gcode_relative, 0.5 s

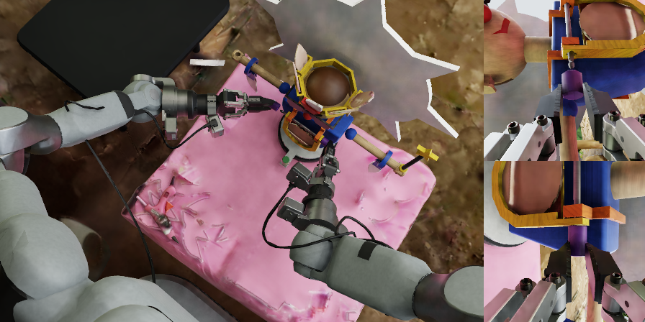R 538 56 173, 81 35 -47, 50 2 87, 16. L 533 225 170, 66 -75 -6, -12 -2 -99, 18. Camera 158 -1 1275, 20 16 -97, 64 -77 0

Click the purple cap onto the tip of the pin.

T1 G91 G1 X0.0 Y0.0 Z0.0 A0.0 B0.0 C0.0 S0.0
T2 G91 G1 X-0.1 Y-0.4 Z0.1 A0.0 B0.0 C0.0 S0.0
